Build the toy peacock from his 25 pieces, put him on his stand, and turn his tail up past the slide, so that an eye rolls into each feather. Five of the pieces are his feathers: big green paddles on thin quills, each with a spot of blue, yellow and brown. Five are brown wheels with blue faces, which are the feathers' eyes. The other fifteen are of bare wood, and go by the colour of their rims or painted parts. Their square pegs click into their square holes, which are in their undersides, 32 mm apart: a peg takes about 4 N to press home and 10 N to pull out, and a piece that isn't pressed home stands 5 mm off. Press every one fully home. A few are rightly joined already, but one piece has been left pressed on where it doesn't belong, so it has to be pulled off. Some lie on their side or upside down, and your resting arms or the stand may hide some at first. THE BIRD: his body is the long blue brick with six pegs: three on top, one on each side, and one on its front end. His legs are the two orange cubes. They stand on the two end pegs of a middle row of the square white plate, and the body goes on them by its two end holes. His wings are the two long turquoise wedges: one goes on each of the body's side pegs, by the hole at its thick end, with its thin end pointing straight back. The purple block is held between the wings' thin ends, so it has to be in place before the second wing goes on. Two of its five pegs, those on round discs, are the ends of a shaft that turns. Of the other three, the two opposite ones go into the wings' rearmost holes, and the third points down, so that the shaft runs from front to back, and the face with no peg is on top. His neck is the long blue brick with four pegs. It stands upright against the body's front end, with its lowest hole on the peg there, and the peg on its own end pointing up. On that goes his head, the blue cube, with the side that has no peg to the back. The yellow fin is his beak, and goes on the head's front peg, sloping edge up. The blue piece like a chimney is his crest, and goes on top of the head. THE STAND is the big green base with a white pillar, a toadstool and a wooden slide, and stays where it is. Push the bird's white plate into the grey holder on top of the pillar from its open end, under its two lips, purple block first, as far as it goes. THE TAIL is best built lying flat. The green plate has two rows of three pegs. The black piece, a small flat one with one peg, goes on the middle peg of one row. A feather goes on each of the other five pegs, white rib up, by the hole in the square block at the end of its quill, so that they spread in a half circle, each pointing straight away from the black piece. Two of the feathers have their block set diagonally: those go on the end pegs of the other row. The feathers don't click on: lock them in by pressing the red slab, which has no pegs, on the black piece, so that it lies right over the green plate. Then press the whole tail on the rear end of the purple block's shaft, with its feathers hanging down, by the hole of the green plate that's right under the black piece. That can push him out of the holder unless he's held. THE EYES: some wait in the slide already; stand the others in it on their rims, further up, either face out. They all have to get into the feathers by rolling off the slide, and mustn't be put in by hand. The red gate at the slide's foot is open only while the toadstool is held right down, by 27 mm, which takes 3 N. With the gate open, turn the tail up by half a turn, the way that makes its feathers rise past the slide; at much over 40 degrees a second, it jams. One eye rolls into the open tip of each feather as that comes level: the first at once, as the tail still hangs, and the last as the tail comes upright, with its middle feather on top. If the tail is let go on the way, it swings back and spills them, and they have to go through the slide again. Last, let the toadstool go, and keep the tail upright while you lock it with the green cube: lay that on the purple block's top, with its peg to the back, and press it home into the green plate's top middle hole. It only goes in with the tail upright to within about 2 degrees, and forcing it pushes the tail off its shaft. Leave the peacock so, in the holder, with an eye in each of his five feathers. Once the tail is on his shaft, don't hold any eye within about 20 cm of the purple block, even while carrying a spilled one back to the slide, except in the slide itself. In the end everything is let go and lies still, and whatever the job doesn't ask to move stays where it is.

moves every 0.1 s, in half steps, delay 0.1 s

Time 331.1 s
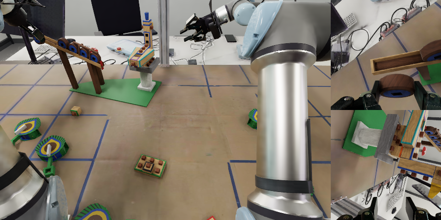C542 R517585482414549511450415484043 L364572451497579561582537456051

hold
L504498516506496494490
L517490548520488482490
L531484576534480468490
L537484582536480464490
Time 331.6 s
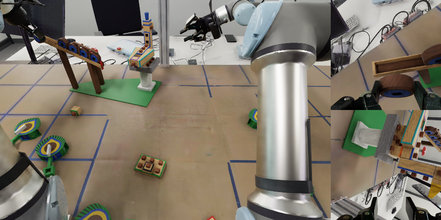C542 R517585482414549511450415484043 L365571453498576565584536460051

L533486566530484470490
L522494542518490480490
L514498524510496488490
L508502512504498494490
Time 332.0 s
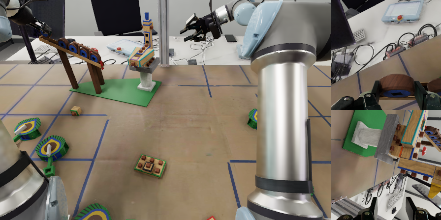C542 R517585482414549511450415484043 L368569461502568574591529470051

L504504506
L502504504
L502504502
hold
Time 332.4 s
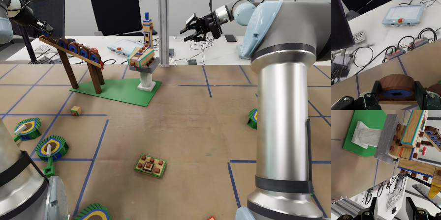C542 R517585482414549511450415484043 L369569462503567574591529471051

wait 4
L498504500
L496510500
L496514500502502500490
L496516502
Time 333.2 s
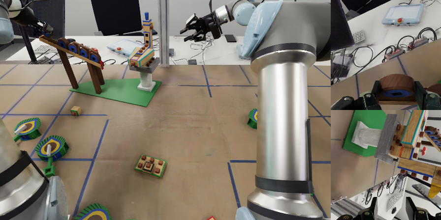C542 R517585482414549511450415484043 L369570462503567574591529470051

L496518500
L496514500
L496514500
L496512500
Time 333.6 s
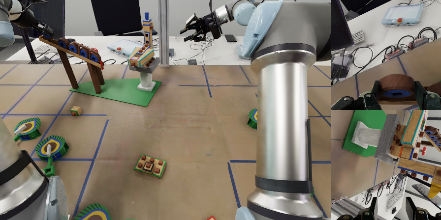C542 R517585482414549511450415484043 L368572462503567574591529470051

L496512500
L496512500
L496510500
L498510500
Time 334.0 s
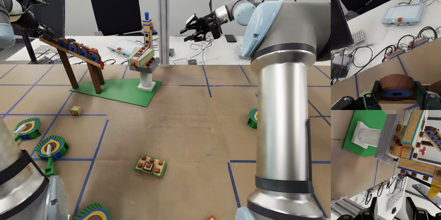C542 R517585482414549511450415484043 L368573462503567574591529470051

L498510500
L498510500
L498510500
L496510500
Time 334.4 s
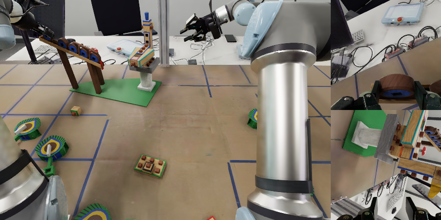C542 R517585482414549511450415484043 L368574462503567574591529470051

L496510500
L496510500
L496510500
L498510500
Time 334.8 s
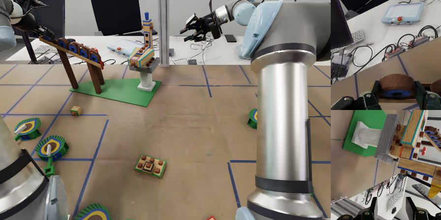C542 R517585482414549511450415484043 L367575462503567574591529470051

L498508500
L498506500
L500504500
hold
